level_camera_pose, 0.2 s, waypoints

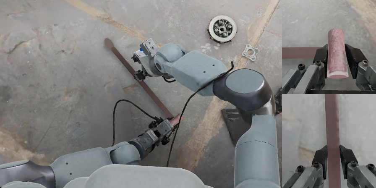R -14 1427 365, -36 93 3, 74 27 61, 20. L 125 1406 186, 60 64 49, 63 0 -77, 26. Camera 1442, 0 98 20, 100 0 0
R496857341464593503574527561020 L531852296560564549563500423026

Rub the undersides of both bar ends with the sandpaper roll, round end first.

R497857341465593503575526561000 L529853297560564548563500422000
